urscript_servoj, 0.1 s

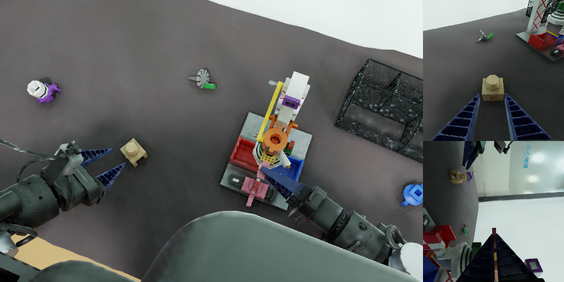R joints -7 -17 11 -76 -117 67 68, 331 1 150, 24 97 2, 0 -2 100, 6. L joints 28 61 -26 -103 33 -21 86, 273 297 64, 81 -41 -43, -45 -89 0, 41. Camera 114 21 892, 30 12 -95, 36 -93 0
servoj([-0.1306, -0.2881, 0.1870, -1.3241, -2.0366, 1.1697, 1.1890]) # right
rq_move(240) # right
servoj([0.4817, 1.0622, -0.4463, -1.7972, 0.5747, -0.3617, 1.4994]) # left
rq_move(154) # left

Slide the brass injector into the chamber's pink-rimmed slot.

servoj([-0.1556, -0.2882, 0.1831, -1.2980, -2.0394, 1.1723, 1.1893]) # right
rq_move(255) # right
rq_move(155) # left
